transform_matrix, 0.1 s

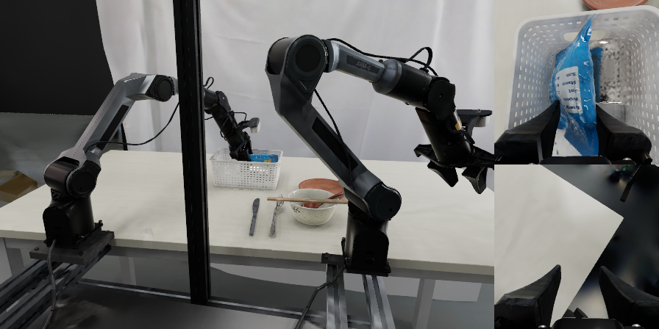R 94 -496 161, 25 -52 -82, -83 -55 10, 48. L 463 -11 63, 13 -46 -88, -99 4 -16, 34. Camera -616 -167 413, 94 14 -31, 15 -99 0
right matrix: 0.504 -0.828 0.245 0.094 -0.654 -0.552 -0.518 -0.496 0.564 0.101 -0.820 0.161; gripper: 0.048
left matrix: -0.111 -0.986 0.125 0.463 -0.886 0.041 -0.463 -0.011 0.451 -0.163 -0.878 0.063; gripper: 0.034

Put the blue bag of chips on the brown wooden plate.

right matrix: 0.505 -0.828 0.245 0.093 -0.654 -0.552 -0.517 -0.496 0.563 0.101 -0.820 0.161; gripper: 0.049
left matrix: -0.111 -0.986 0.125 0.462 -0.885 0.040 -0.464 -0.012 0.453 -0.162 -0.877 0.064; gripper: 0.033
